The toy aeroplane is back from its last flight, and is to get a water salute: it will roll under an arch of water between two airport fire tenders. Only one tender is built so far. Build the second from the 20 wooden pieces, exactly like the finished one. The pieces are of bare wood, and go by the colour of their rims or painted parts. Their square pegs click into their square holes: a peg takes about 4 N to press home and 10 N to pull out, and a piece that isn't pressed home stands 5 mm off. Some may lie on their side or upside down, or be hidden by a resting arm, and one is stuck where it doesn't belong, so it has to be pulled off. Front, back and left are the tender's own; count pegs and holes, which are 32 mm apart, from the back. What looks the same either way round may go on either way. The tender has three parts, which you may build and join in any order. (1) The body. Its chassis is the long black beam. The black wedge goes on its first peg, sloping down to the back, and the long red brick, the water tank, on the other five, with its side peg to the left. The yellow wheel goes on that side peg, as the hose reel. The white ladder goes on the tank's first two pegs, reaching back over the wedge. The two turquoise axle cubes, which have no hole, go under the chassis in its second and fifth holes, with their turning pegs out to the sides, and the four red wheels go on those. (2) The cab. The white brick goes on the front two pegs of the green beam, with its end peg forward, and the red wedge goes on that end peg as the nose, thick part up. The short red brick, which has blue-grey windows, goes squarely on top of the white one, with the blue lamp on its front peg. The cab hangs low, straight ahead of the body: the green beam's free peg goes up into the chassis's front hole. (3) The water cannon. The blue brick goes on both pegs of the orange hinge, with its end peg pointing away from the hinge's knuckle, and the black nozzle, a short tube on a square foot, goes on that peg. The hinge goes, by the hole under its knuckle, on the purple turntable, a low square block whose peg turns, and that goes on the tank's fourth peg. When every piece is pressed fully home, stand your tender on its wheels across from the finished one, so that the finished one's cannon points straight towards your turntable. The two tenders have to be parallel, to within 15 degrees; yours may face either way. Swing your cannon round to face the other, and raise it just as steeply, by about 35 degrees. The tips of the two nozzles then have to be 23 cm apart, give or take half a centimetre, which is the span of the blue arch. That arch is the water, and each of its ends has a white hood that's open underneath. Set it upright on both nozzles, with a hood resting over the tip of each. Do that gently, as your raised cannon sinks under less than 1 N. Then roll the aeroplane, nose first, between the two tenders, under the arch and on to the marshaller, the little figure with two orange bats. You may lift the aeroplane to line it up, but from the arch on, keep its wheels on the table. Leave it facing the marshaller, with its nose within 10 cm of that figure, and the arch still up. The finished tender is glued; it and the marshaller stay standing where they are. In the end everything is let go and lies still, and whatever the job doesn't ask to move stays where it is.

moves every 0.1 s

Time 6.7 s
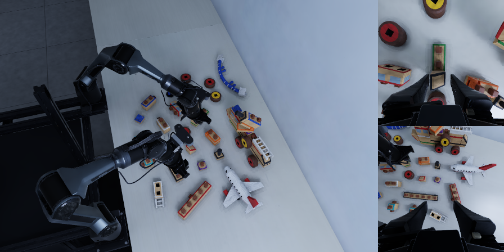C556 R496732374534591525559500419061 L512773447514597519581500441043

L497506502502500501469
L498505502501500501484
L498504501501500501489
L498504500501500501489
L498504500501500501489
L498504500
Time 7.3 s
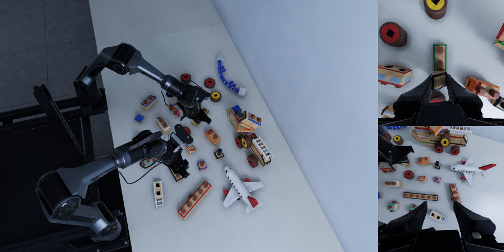C556 R496732374534591525559500419061 L512773448514597520581500441031

L498503501
L498503501
L498503500
L498503500
L498503501
L499502501
L499502501
L499502500
L499502500
hold
hold
L499502500
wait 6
L500493500
L501485501500500499490
L496464495499508500490
L491444489498516500490
L480428473495534500490
L475419458490548499490
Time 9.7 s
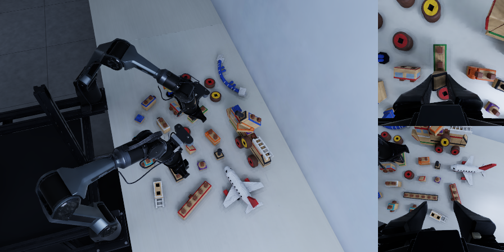C556 R496732374534591525559500419061 L507763445513598517565504424031

L469429447489558498490
L466442442489562498490
L468459444490563496490
L470469446490564494490
L476482452491563491490
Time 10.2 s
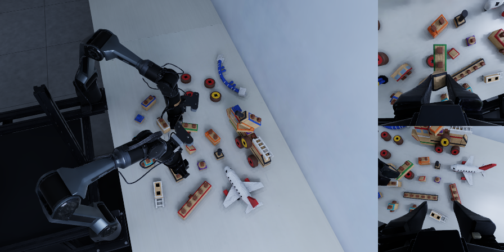C556 R496732374534591525559500419061 L494752425510599493485494401031

L483490455491562489490
R500506504503507506500 L493504464493559486490
R500513508506514512500 L500515472495557485490
R500524515511527521500 L508530487498549485490
R500531520514536529500 L513539498501541486490
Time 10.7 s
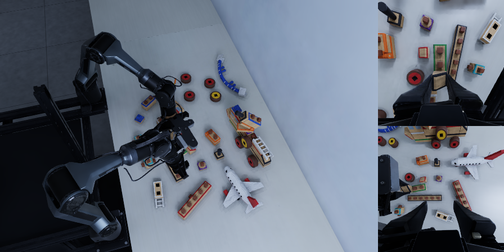C556 R496737377526593525543512411061 L488765414507598481418495443031

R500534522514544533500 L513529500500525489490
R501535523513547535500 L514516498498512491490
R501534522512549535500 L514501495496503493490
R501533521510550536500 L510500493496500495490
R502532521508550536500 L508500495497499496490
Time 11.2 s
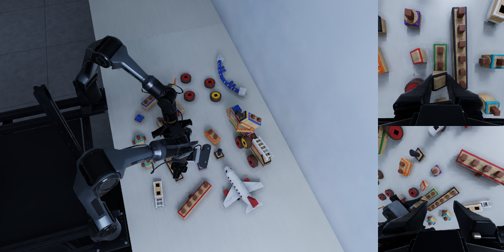C556 R497752387499595531469529410061 L490773415508598480409500459031

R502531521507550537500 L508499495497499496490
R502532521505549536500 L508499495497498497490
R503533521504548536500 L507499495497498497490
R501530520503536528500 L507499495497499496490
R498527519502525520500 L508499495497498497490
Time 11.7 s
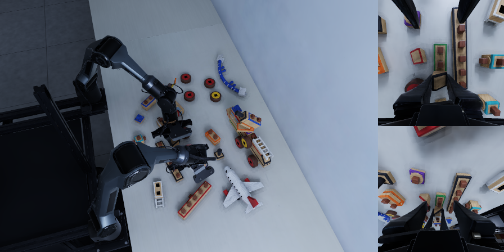C556 R499766396479589541415504448061 L490773415509598480409500459031

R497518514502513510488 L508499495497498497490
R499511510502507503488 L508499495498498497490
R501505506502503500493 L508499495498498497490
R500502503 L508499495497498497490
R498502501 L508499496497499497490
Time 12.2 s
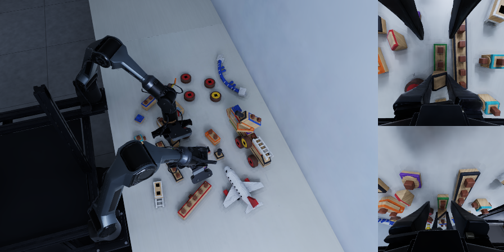C556 R499770398478587544411501455049 L490773415509598480409500459031

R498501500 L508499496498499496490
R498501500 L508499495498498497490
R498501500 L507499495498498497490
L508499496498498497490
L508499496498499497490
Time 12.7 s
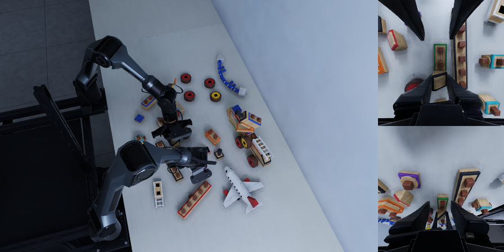C556 R499770399478587545410500456049 L490773415509598480409499459031

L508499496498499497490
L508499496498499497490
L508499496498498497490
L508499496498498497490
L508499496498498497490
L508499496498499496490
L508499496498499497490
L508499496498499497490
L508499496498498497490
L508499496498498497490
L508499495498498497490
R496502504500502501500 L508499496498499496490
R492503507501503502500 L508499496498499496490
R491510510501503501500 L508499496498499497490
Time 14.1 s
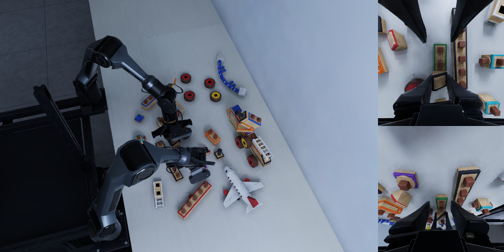C556 R497771400478586545410500457049 L490773415509598480409499459031

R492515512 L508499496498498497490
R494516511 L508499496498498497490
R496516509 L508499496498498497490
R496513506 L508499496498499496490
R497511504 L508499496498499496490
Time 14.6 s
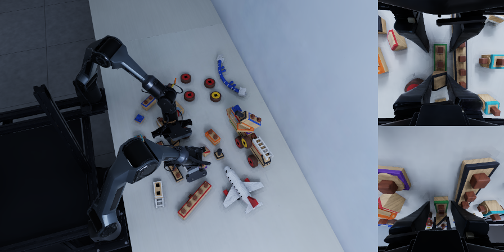C556 R495776403479586546409501459049 L490773415509598480409499459031

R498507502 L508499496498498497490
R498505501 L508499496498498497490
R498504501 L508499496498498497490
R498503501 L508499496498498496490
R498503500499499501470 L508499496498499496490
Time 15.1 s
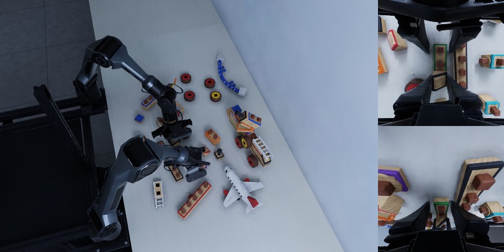C556 R495777404480586546409501459042 L490773415509598480409499459031

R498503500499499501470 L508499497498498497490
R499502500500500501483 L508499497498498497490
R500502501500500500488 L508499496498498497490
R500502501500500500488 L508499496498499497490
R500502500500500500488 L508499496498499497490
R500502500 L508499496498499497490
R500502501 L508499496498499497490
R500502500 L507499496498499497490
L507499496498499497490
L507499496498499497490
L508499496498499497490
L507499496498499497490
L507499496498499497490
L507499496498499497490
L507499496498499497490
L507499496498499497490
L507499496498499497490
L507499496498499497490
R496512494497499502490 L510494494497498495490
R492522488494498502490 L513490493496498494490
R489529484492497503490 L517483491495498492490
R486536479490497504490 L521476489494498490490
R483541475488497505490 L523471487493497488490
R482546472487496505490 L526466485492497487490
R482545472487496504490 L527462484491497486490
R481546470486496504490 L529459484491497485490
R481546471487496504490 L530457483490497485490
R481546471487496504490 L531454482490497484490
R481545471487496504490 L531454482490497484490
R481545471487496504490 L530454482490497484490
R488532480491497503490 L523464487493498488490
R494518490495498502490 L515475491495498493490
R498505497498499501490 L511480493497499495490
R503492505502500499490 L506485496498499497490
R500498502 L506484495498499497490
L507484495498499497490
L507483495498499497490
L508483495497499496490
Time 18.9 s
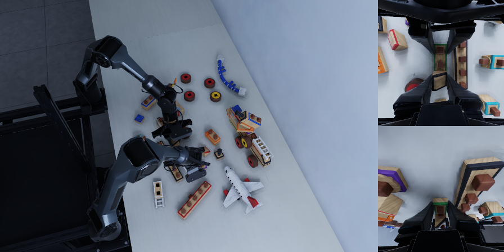C556 R495777404479586547409500458031 L490773415509598480409499458031

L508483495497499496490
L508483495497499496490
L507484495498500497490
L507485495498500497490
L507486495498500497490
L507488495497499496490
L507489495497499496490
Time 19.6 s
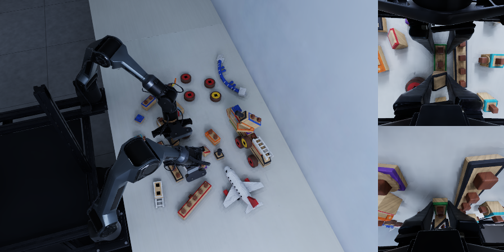C556 R494777404478586547409500458031 L489772416508598481409499458031

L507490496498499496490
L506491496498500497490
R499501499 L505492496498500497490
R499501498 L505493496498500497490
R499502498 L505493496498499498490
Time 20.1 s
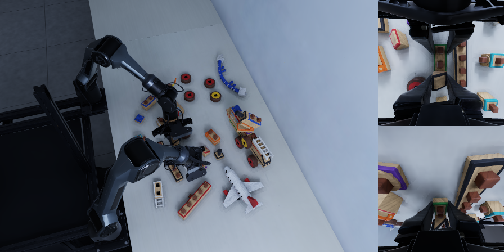C556 R495776404479585547409501458031 L490772416508598480409499458031

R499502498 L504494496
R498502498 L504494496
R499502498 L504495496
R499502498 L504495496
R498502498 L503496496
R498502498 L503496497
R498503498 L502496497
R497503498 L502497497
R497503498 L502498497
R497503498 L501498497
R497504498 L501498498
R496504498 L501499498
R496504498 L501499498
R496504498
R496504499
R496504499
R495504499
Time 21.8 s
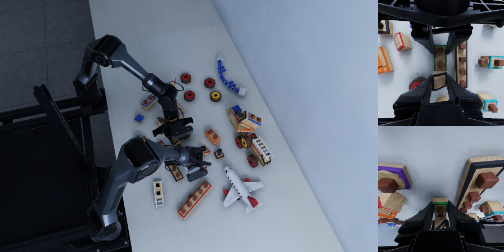C556 R496776404479585548409502458031 L491771415509597479409500458031

R495504499
R495504499
R492515493495500502490 L502497499500500498490
R488526487492499503490 L504494497499500497490
R485532482490499504490 L508487495498500495490
R482539478489498505490 L511480494497500493490
R481542476488498505490 L514475494496500492490
R478546472486497506490 L515473494496499491490
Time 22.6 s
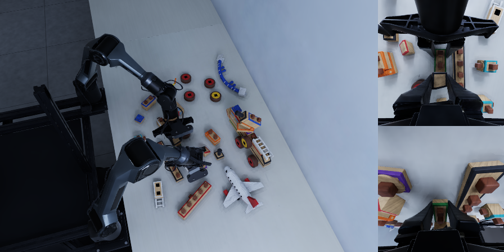C556 R496777403479586546410502457032 L492767413513596477410501457031

R477544472487497505490 L516475496496499491490
R476546471486497506490 L517475498497499491490
R476546471486498506490 L517477500497500491490
R476545471487498506490 L517477501497500491490
R470554465484497508490 L516480503498500492490
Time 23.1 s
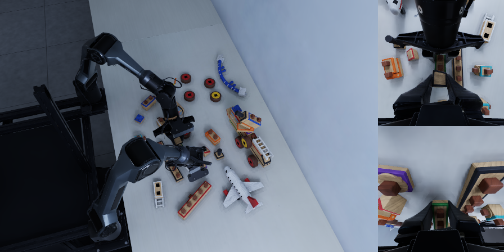C556 R497777404480586546410503456032 L494762410517595473410503456031

R473546469486498507490 L513483504499500493490
R474544469486498507490 L513484505500500494490
R474543469486498507490 L513485506500499494490
R481529479490499506490 L505498511503500499490
R487516489495501504490 L498511516506500503490
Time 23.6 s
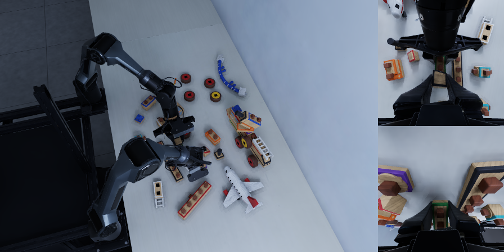C556 R497777404480587546410503456031 L494762409517595472410504457031

R491503496498502503490 L494518519507501506490
R495493503501502503490 L489524522508501508490
R495495502501502503490 L490523521508501507490
R493498500500502504490 L490522520508502507490
R494499499500502503490 L490522520508502507490
R494499499500502503490 L490522520508502507490
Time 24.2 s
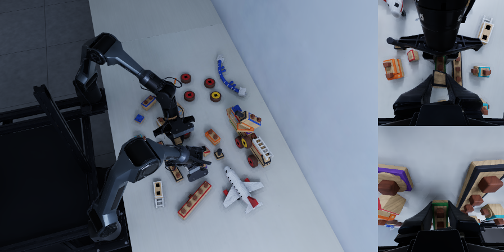C556 R496777404480586546410503457031 L494761409516595473410503456031

R495499499499502503490 L490522520507502507490
R495499498499502503490 L490522520507501507490
R495499498 L490521518507502506490
R496499498 L491520516506501506490
R497499498 L492518515505501505490
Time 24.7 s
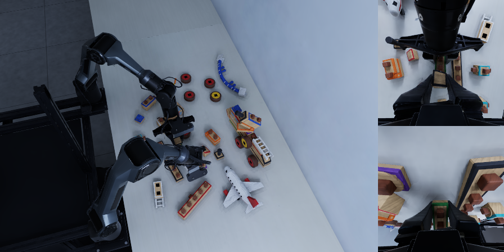C556 R496777404480586546409501457031 L493762410516595474410503457031

R497499498 L492518514505500505490
R497499498 L493517513504500505490
R497499498 L493516512504500505490
R497499498 L493515511504500505490
R498499499 L494514510503500504490
R498499499 L495513510503499504490
R499499499 L495513510503499504490
R499499499 L495513510503499504490
L495513510503499504490
L495513510503499504490
L495513510503500504490
L495513510503499504490
L495513510503499504490
L495513510503500504490
L496509507502500502490
L498505504
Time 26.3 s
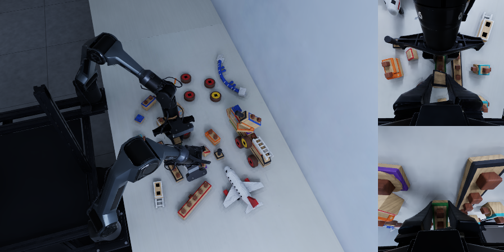C556 R495777404480586546409501458031 L493762410515595474409503458031

L499503503501500501490
L500501501500500500490
L501501502
L501502502
L501502502
L501502503
L501502503
L501502503
L501502502
L501502502
L501502502
L501502502
L501502502
L501502502
L501502502
L501501502
L501501502
R501499501 L501502502
R502498501 L501502502
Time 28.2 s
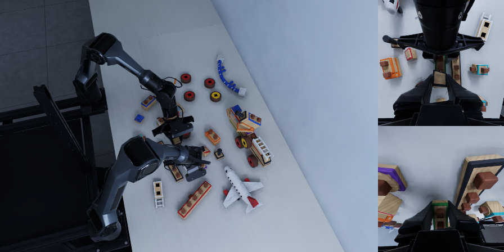C556 R495777404478586546409500458031 L492762410514596474410502457031

R502498501500500499515 L501501502
R501498501500500499515 L501502502
R501498502501500499510
R502499505501498497500 L501496494
R501499506501497497500 L501497494
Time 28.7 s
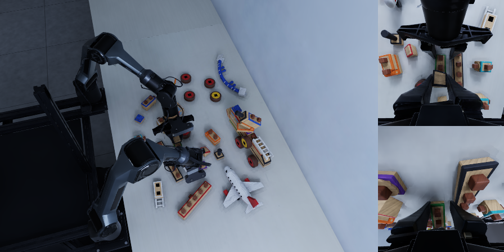C556 R495777403478586546408497461045 L492763412513596476409502458031

R501499505501497497500 L501497494
R502499505501498497500 L501497494
R502499505501498497500 L501497494
R503494501501498497500 L501497495
R505489497 L501497495
R507479491 L501498495
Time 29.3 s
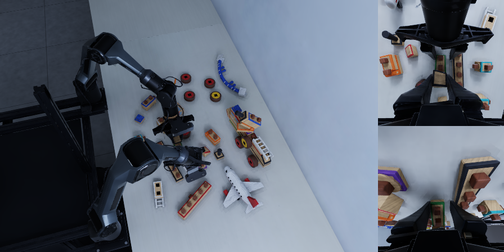C556 R495776403478586546409499459045 L493763412514596476409502458031

R509470486 L500498496
R518452487504505496500 L500490495498500500490
R527437491508510492500 L499482495497499500490
R534425493511513487500 L499475498
R535420494513514485500 L497470501498499500490
